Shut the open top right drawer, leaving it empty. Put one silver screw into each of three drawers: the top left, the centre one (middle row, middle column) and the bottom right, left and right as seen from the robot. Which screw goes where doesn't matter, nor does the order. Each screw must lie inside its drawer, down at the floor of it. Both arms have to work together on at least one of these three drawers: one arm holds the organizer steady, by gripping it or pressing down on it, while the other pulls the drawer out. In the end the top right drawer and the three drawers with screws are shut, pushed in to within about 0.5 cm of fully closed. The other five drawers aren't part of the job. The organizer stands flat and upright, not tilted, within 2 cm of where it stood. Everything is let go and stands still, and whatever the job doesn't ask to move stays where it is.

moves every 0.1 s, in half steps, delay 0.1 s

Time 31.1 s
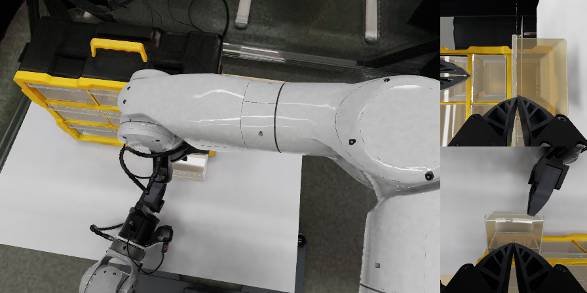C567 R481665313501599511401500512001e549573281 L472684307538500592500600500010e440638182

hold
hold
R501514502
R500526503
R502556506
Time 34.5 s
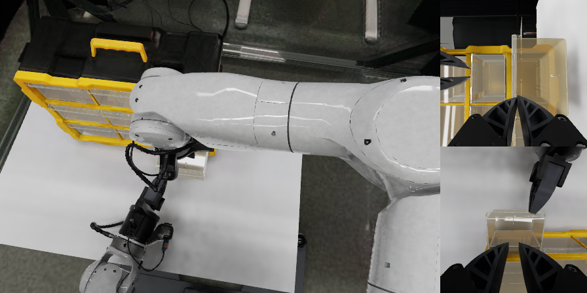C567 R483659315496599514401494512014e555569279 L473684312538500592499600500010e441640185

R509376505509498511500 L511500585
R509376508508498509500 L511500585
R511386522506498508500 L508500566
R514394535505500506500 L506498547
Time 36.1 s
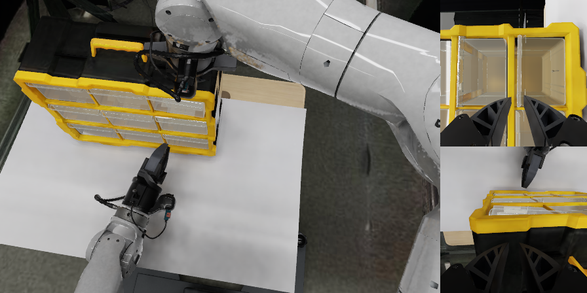C567 R489629339488597520402486510014e558557275 L469680324535494593502600505027e439646194

R500506497 L413424505529488494500
R500506497 L411420509529488494500
R500504497 L410416510528488493500
R500504497 L410414510529488491500
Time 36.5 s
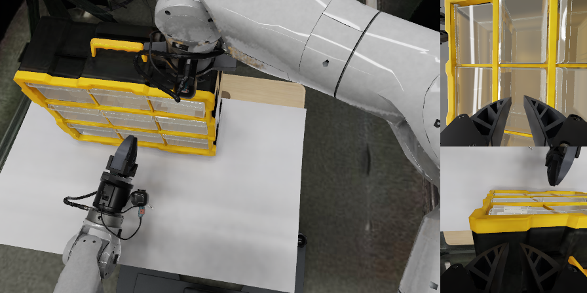C567 R489629339488597520402486510014e558557275 L450664325526474593506596526027e435645193

R500506497 L411414512530488493500
R500506497 L411416512530488493500
R500504497 L412420510529488494500
R500504497 L415422511529488494500
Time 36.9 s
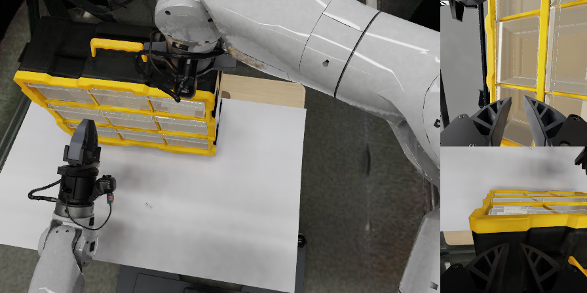C567 R489629339488597520402486510014e558557275 L431646327515453587507588547027e431647197

R500504497 L438440510522492495500
R500504497 L460458508515496496500
R500504497 L483480504506498498500
R500504497 L496494501
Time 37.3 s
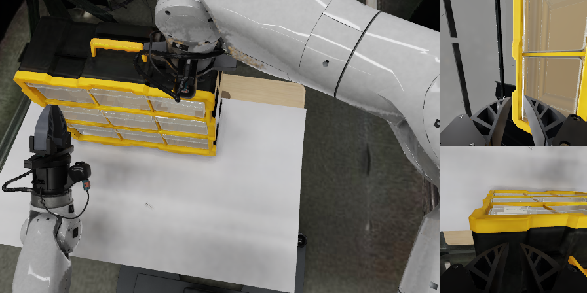C567 R489629339488597520402486510014e558557275 L422638328510443582507582556027e429648201

R500504497
R500504497
R500504497
R500504497
R500504497
R500504497
R500504497
R500504497
R500504497
R500504497
R500504497
R500504497 L502498512
R500506497 L504496520
R500506497 L503494529
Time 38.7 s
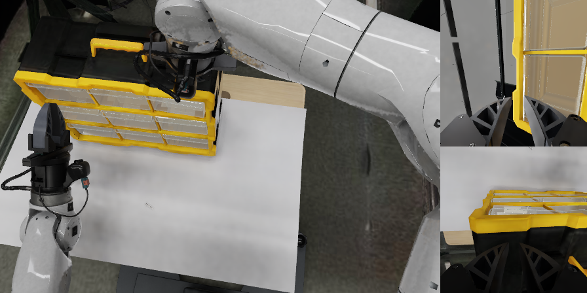C567 R489629339488597520402486510014e558557275 L422637331510443582508582556027e429649203

R500506497 L502494534
R500506497 L501494530
R500506497 L504494523
R500506497 L500490513
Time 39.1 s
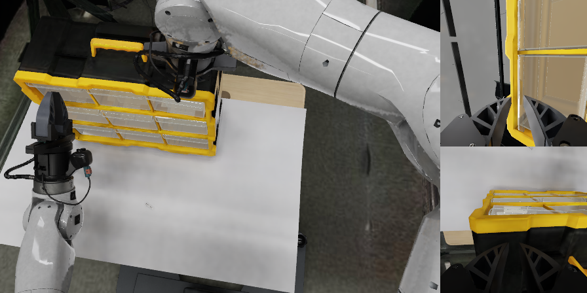C567 R489629339488597520402486510014e558557275 L423636335510443582508582556027e429650206

R500506497 L501484507
R500506497 L500482503
R500506497 L497486500
R500506497 L496494493
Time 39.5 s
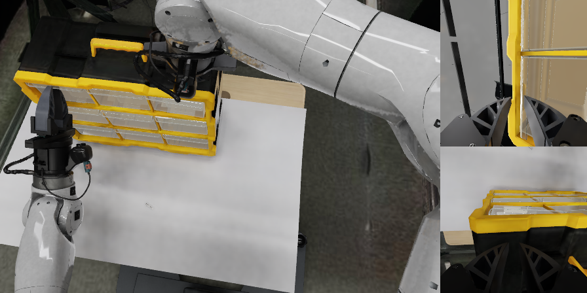C567 R489629339488597520402486510014e558557275 L423634336510443582508582556027e428650206

R500506497 L496496485
R500506497 L493496464
R500506497 L491496445
R500506497 L488496432
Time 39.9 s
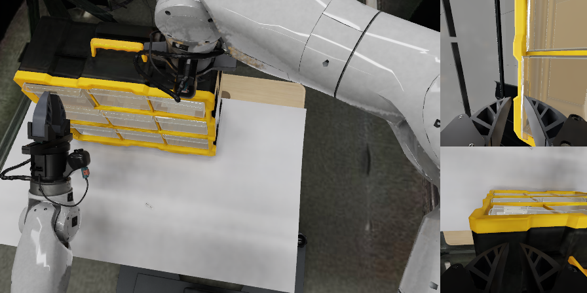C567 R489629339488597520402486510014e558557275 L422634328510444582508583556027e428647199

R500506497 L487498425
R500506497 L487498428
R500506497 L489498434
R500506497 L490498454
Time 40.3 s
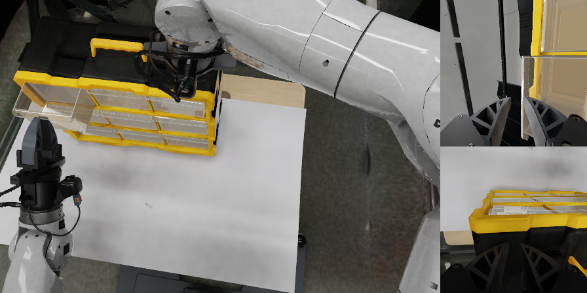C567 R489629339488597520402486510014e558557275 L421634316510443582508582556027e428643191

R500506497 L493498470
R500506497 L496498485
R500506497 L496498495
R500506497 L497496500
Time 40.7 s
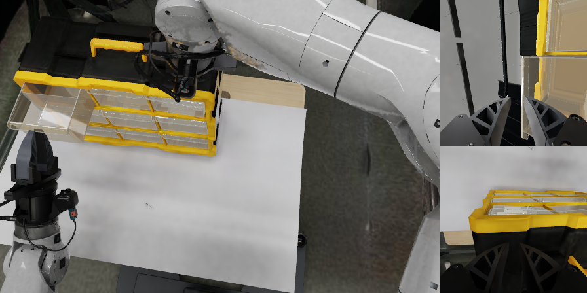C567 R489629339488597520402486510014e558557275 L420634313510443582508582556027e428640187

R500506497
R500506497
R500506497
R500506497
R500506497
R500506497
R500506497
R500506497
R500506497
R500506497
R500506497 L500504500
R500506497 L500508500
R500496497 L500520497
R500488497 L502532493
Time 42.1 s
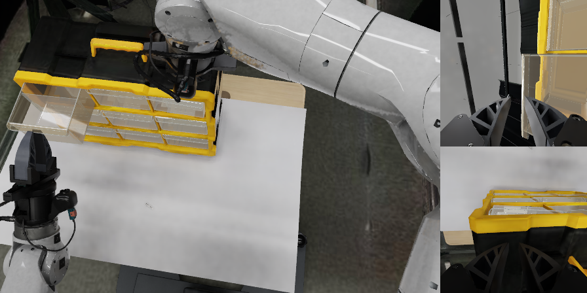C567 R489629339488597520402486510014e558556275 L419634312509442581507581558028e428640187

R505468493 L505542478496504501500
R508452494 L506542466493504501500
R528458477501498502514 L520546471476510499500
R548472460501498502514 L533548478462514498500
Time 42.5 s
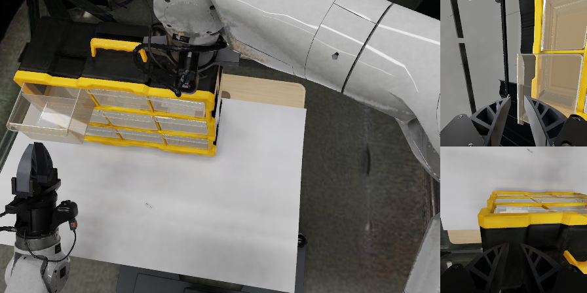C567 R492623336488598519401486510020e562553272 L420641307512447584509585552028e427637183

R566484445500500500524e574470454 L543544483453518497500
R573490437500500500517e580474446 L549546488446520495500
R580496434500500500525 L552544488445522496500
R579496435500500500517 L552542488446522498500
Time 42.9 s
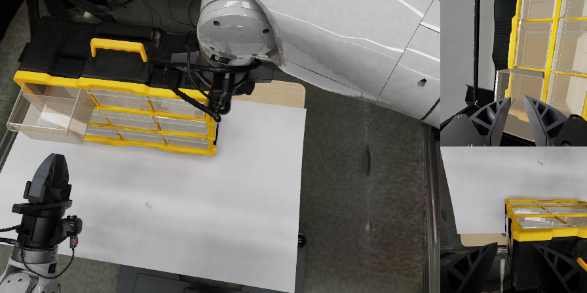C567 R506621324488598519401486510050e576550263 L428648305522478595517597518028e425627173

R577496436500500500524 L551540489446522498500
R575496437501500502516 L552540488446522498500
R555496454501500502514 L551538486446522498500
R538496468500500500507 L551538486446522498500
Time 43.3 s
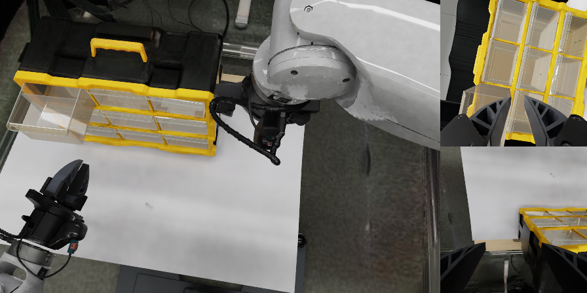C567 R520621312488597519401486510076e589550252 L438656304536515592519595477028e417618170

R518496485 L552536488449524498500
R506498495e500486487 L551536489449524498500
Re496484493 L549536490450522500500
L548532492453524503500
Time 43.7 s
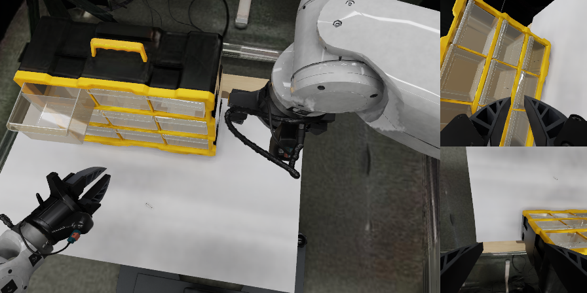C567 R523621311488598519401486510079e592550249 L447664301549547574516578440028e405617176

L539536491459524513500
L530540493464522525500
L525544490468524534500
L521544491471526540500
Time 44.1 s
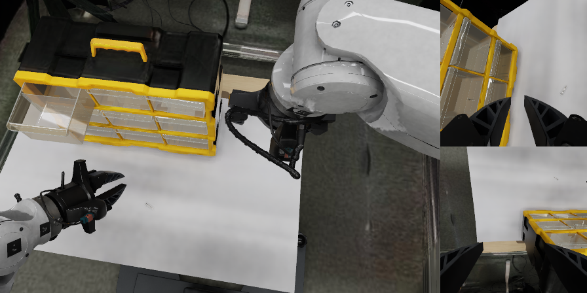C567 R523621310488598519401486510079e592549248 L453673299548573549495558419028e392622194

L515548490470526543500
L515548493472526544500
L510546497475526544504
L510544500475526544500
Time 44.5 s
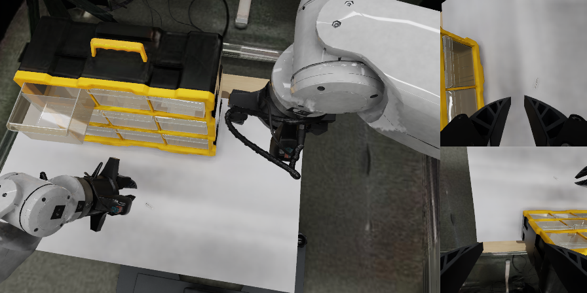C567 R523620310488598519401486510079e592549248 L456684295529593523466532411029e384625223

Re496488495 L508542504475522542500e525514653
Re496488495 L512538508476522540500e529490660
L502526512484518531500
L497514515492512522500
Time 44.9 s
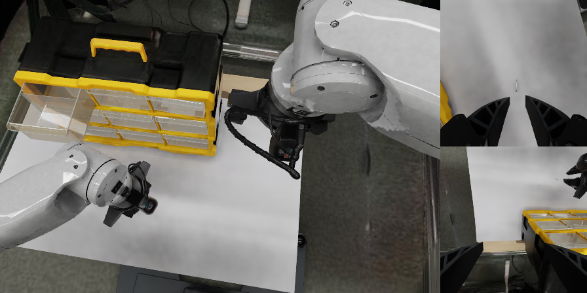C567 R523620310488598519401486509079e592548248 L458692293505600503449505414031e387625249

L495508509495504512500
L494504508499502506500
L491504502
L492506496
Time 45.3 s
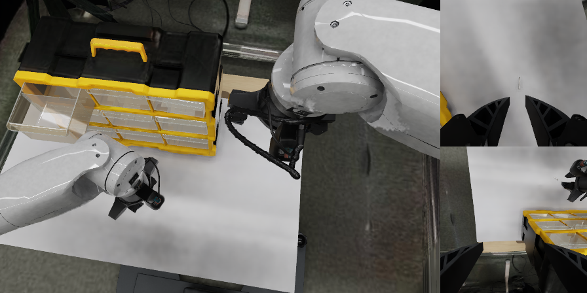C567 R523620310488597519401486510079e591548248 L459693295501600501447502415031e388622258

L493504495
L493504495
L495504497
L496502498
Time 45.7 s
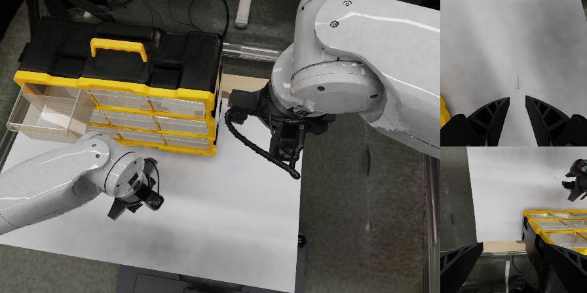C567 R523620310488597519401486510079e591548248 L458693294501600501447501415031e388622257

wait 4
L500512500
L502522499
L507542496
L510558497e510504512
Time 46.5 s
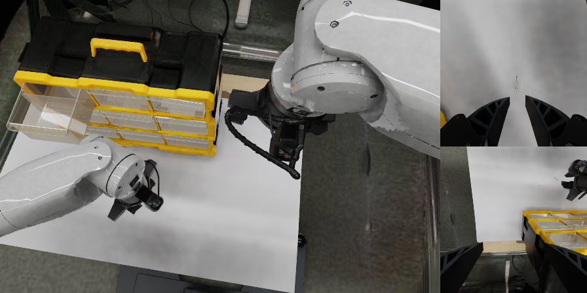C567 R523620310488597519401486510079e591548248 L458698294500600501447501415031e389623257

L509556492e508498516
L504544499
L504528502
L506518501
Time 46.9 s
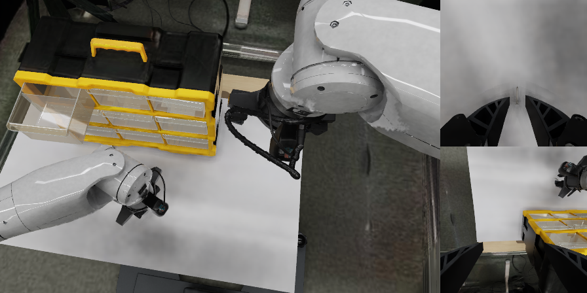C567 R523620310488597519401486510079e591548248 L459707293500600501447500415031e390623259

L506510501e503492513
L504508499e501488517
L500500500
L500500500
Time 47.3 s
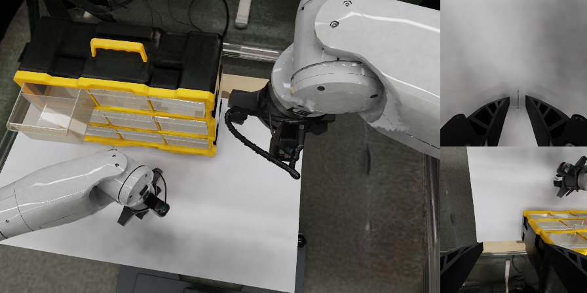C567 R523620310488597519401486510079e591548248 L458707294500600501447501415031e390623259

L506498495
L507492499
L506494501
L503496503e498490510
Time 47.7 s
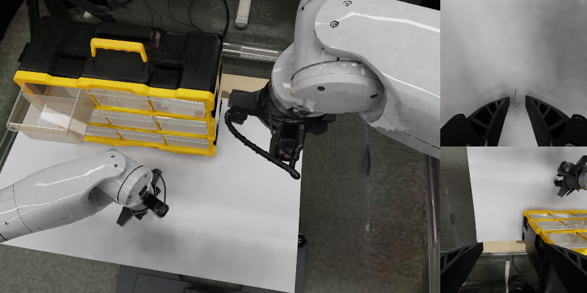C567 R523620310488597519401486510079e591548248 L459707293500600500447500415031e390623259

L503496503e498492510
L501496504
hold
hold
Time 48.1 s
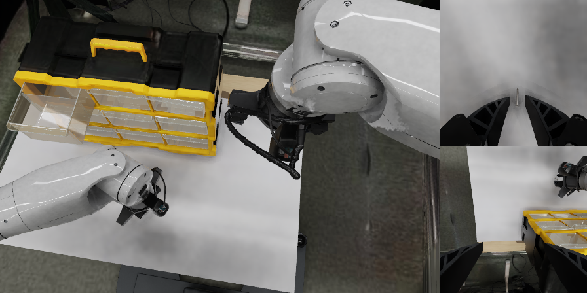C567 R523620310488598519401486510079e591548248 L459707293500600501447501415031e390623259

hold
hold
hold
L500504500
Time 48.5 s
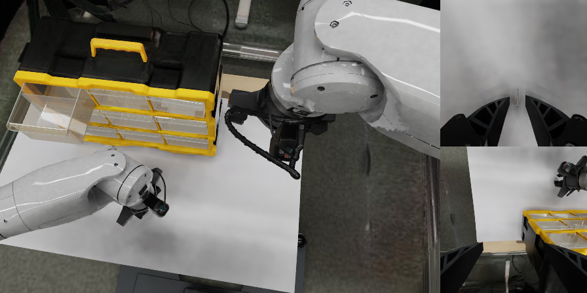C567 R523620310488598519401486510079e591548248 L459707293500600501447501415031e390623259

L500510500
L500510500
L500508497
L503504497e500488513
